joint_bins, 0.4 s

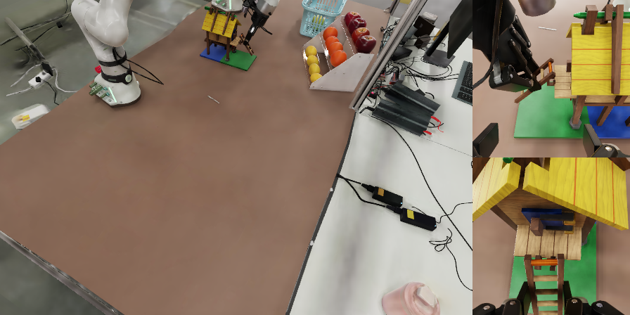R joints -105 -51 145 -69 36 92 -150, 347 33 121, -34 -14 -93, -17 98 -8, 35. L joints 10 -12 -53 -155 -102 140 132, 313 153 176, 6 -76 -65, -100 -7 0, 89. Camera 861 -1141 862, -23 53 -82, 88 47 6

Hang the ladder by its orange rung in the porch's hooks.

129 126 128 127 127 131 126 68 128 128 128 128 128 128 128 254
